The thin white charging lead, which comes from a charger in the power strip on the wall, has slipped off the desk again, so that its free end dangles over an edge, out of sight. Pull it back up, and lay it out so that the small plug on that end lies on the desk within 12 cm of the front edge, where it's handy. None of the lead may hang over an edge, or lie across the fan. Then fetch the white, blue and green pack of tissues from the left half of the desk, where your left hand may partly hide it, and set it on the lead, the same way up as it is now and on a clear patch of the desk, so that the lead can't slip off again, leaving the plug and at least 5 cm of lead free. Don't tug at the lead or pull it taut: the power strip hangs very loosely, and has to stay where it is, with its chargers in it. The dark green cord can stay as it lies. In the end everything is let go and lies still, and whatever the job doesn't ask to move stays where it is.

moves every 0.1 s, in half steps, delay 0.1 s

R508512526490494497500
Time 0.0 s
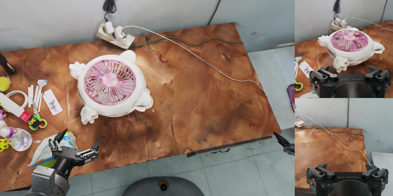C568 R630667296476555580595498530103e633630149 L462669289518558580597500478102e466621140

R516524553483488493500
R516518559485486492500
R516520557485486494500e672426584
R519528561481486491500
R521536548480486487500
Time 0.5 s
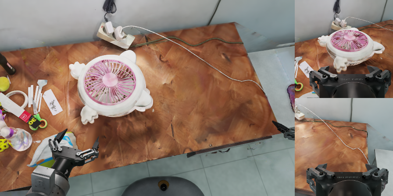C568 R633672309471566569592499539103e659626166 L462669289518558580597500478102e466621140

R519532549481486491500e610408615
R522534556479486491500e598404632
R528532555482486487500
R526532554484488487482
R524536558483488489482
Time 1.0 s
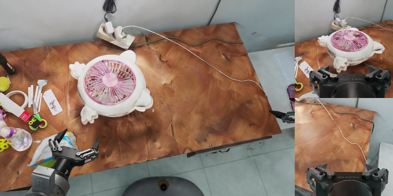C568 R636680321469579553586500551101e686603195 L462669289518558580597500478102e466621140

R530534557484488487487e506212744
R544542555482488483472e470242740
R541546567482486483475e445254759
R543546579481484481482e428248780
R540538573483486481495e426242770
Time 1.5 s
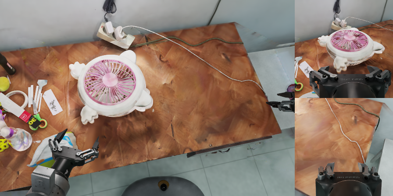C568 R638688330469585542582502557063e691592218 L462669289518558580597500478102e466621140

R541532575485486480475e415232774
R548526574485486480475e406230767
R551520568487486480483e400236754
R558514561489488478495e397246733
R569506553491492478500e396264707
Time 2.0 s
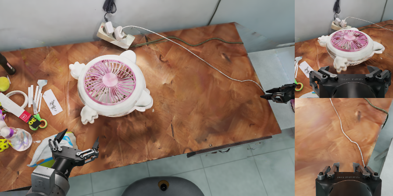C568 R635697337468589532577505563037e687588237 L462669289518558580597500478102e466621140

R586498547493496477500e401288675
R611488545498500473500e409320636
R628480547500502472500e425362594
R613478543502502476500e449416555
R553490526500500486500
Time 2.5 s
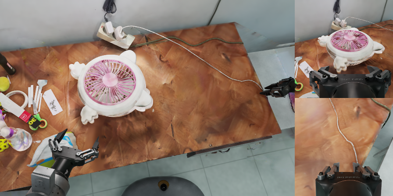C568 R645698346476593527575500567036e675564262 L462669289518558580597500478102e466621140

R507506505
R502504502
hold
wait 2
R495516509500494502500
R489530517502490502500
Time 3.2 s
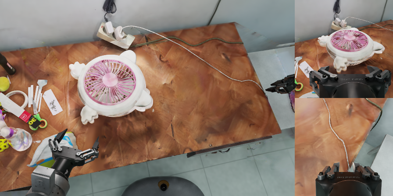C568 R645700346476594526574500567036e672562266 L462669289518558580597500478102e466621140

R491536519502490500500
R491536519500490500500
R494532515
R496528512
R495526507500500500494
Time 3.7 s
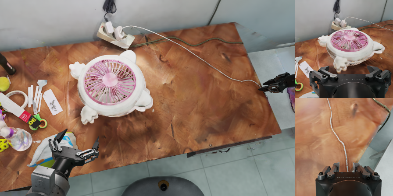C568 R642708350474593524569501572036e668568273 L462669289518558580597500478102e466621140

R493526509502500500494e499526506
R497518508502500500490e502520502
R500510502500502500493
R504504503500502498488
R502502502500500500488
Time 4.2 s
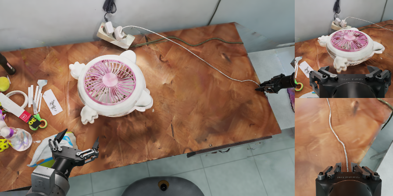C568 R641712351474593525569500572024e667572274 L462669289518558580597500478102e466621140

R500500500500500500488
R500500500500500500490
R500500502500500500492
R500498500500500500494
R498498500500500500495
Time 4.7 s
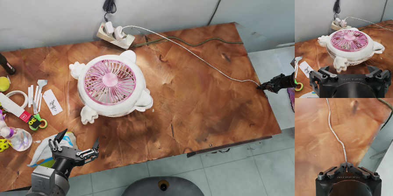C568 R641712351474593525569500572004e667572274 L462669289518558580597500478102e466621140

hold
hold
hold
R496456499500500500504
R492410499
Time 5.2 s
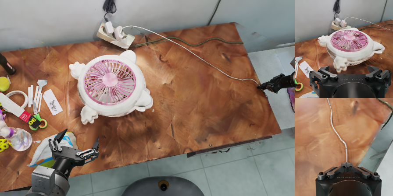C568 R641710351474594524569501572002e668571273 L462669289518558580597500478102e466621140

R493430505
R496476501e513496482
R501504490e510510489
R499504496
R498504498
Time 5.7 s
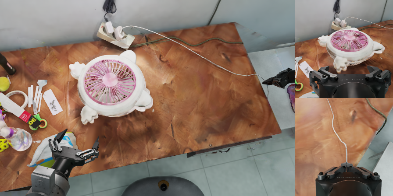C568 R640701352474593525569500572003e671566269 L462669289518558580597500478102e466621140

R499504496
hold
hold
hold
hold
R494456497503506507500
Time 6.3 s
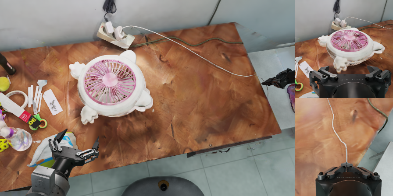C568 R640701351474593525569500572003e671566268 L462669289518558580597500478102e466621140

R486412496504514515500
R482388499506516515500
R474390496504512513500e539476429
R472392496502512512500e535482430
R472390498504512513500
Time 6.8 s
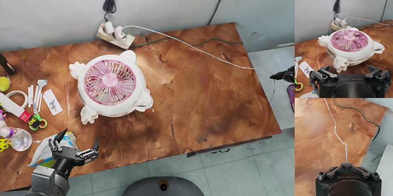C568 R637680349468590529576506564003e679560255 L462669289518558580597500478102e466621140

R468390495504512513500
R468392495504512513500
R459398492502512512500
R451404489500514512500e504472462
R438412483498516512500e485434476
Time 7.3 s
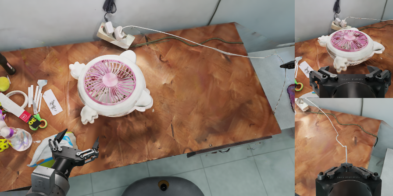C568 R628654347462586534583515554003e683556241 L462669289518558580597500478102e466621140

R435420478497516508500
R431426474497516506500
R425430473495516507500e470428483
R454460481497508504500e477452493
R491486495
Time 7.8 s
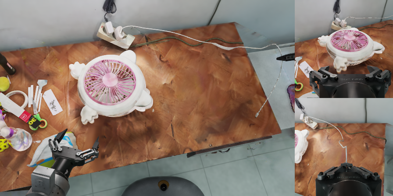C568 R610634342460584538588524541003e679541237 L462669289518558580597500478102e466621140

R504502499
hold
hold
hold
hold
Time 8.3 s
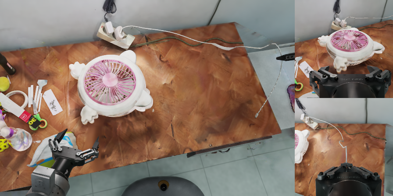C568 R611634342460584537588524540003e677538237 L462669289518558580597500478102e466621140

R475510494498510502500
R447520488498518502500
R429530477496516501500e459454530
R429532475495516503500e454450538
R437534474494516499500
